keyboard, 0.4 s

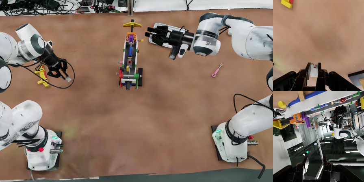R 64 832 731, -95 1 30, -30 -20 -93, 39. L -422 1083 612, 34 90 -26, 57 2 82, 21. Camera 1221, 0 90 43, 100 0 0

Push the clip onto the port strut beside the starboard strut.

R> a20 r8 w18 e1 L> d34 r23 w16 k4 q2 l5 x21
